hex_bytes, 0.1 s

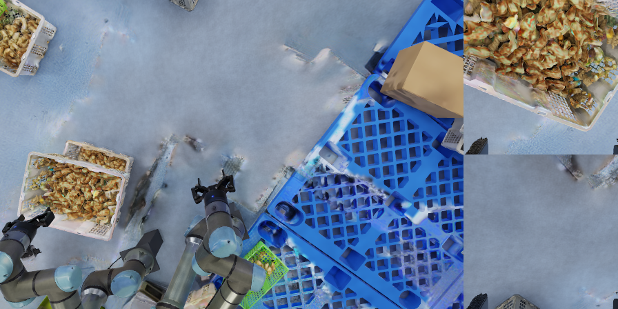R -60 1035 -214, -16 88 45, -95 0 -32, 87. L -712 1061 -358, -23 95 22, -96 -19 -21, 88. Camera 1749, 1 99 -13, 100 -1 0

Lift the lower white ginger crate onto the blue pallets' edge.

80080080080080080000B7388D69357E78DB89C000
